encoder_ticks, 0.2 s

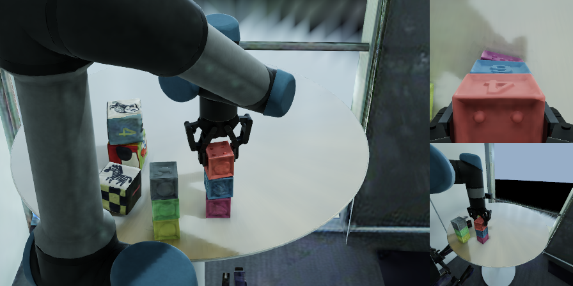R joints -208 -89 126 -128 -90 -43, 437 -78 146, 0 0 -100, 26 -97 0, 53. Camera -562 -97 873, 82 2 -57, 3 -100 0
-315,1041,3483,594,1025,1561,53

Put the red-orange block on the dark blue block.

-316,1041,3479,600,1023,1561,75
